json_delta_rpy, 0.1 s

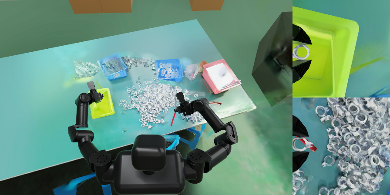R 489 -247 78, 38 14 -91, 35 -94 0, 29. L 606 430 74, 38 17 -91, 40 -92 0, 29. Camera -86 0 1307, 49 1 -87, -1 -100 -2

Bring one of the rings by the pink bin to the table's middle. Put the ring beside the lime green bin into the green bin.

{"right": {"position": {"x": -4.7, "y": 8.0, "z": 0.1}, "rotation": {"roll": -0.3, "pitch": 0.0, "yaw": 0.9}, "grip": 0.00}, "left": {"position": {"x": 1.0, "y": -0.8, "z": -5.7}, "grip": 0.00}}
